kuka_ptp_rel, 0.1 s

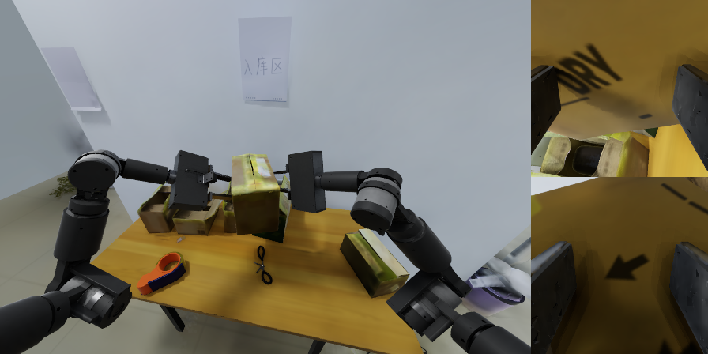R joints 157 -96 45 91 29 -76 -50, 615 -42 369, 67 60 -44, -49 -8 -87, 46. L joints -136 -92 113 -107 -45 90 45, 594 118 357, 41 -76 -50, -86 -13 -49, 57. Torso joints 490. Base. Head 0 32. Camera 143 1 680, 85 0 -53, 0 -100 0

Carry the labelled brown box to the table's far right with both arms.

R: PTP_REL {A1 0.01, A2 -0.04, A3 -0.01, A4 -0.15, A5 -0.03, A6 0.05, A7 0.02}
R: GRIP(47.2)
L: PTP_REL {A1 0.00, A2 0.00, A3 0.00, A4 0.00, A5 0.02, A6 0.00, A7 -0.09}
L: GRIP(56.2)
SET_base({forward 3.5, left -3.1, turn_left -0.51})
